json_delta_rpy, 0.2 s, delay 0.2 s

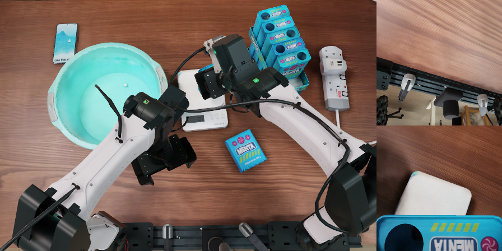R 398 -16 162, 54 28 -79, 44 -90 -1, 79. L 150 99 139, -31 -15 -94, 42 -91 0, 88. Camera 25 43 903, 30 1 -95, -1 -100 -2

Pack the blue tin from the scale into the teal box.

{"right": {"position": {"x": -14.2, "y": -29.9, "z": 19.9}, "rotation": {"roll": 0.1, "pitch": -0.2, "yaw": -1.8}, "grip": 0.42}}
